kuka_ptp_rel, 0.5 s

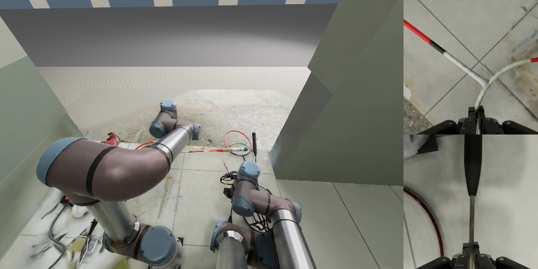R joints 75 -123 153 -120 -87 -2, 240 -112 66, 3 5 -100, 22 97 5, 8. L joints 79 -83 111 -118 -89 -55, 516 236 144, 1 1 -100, -70 71 0, 6. Camera -123 56 913, 70 2 -72, 5 -100 2

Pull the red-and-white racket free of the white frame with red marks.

R: GRIP(0.0)
L: PTP_REL {A1 -6.15, A2 -4.46, A3 7.69, A4 -3.48, A5 -0.12, A6 -24.02}
L: GRIP(0.0)
